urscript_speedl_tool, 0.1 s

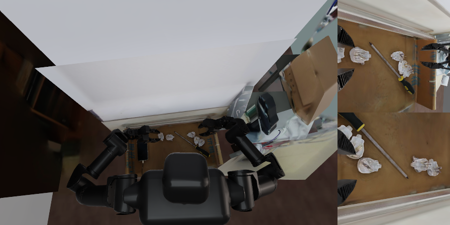R 207 1222 311, -55 83 -6, -10 0 100, 41. L -84 1196 269, 76 64 9, 12 0 -99, 35. Camera 1313, -1 94 34, 100 1 0

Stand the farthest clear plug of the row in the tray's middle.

speedl(in_tool([0.055, -0.007, 0.071, -0.06, -0.02, 0.09]), a=5) # right
rq_move(146) # right
speedl(in_tool([0.000, 0.000, 0.000, 0.00, 0.00, 0.00]), a=5) # left
rq_move(157) # left
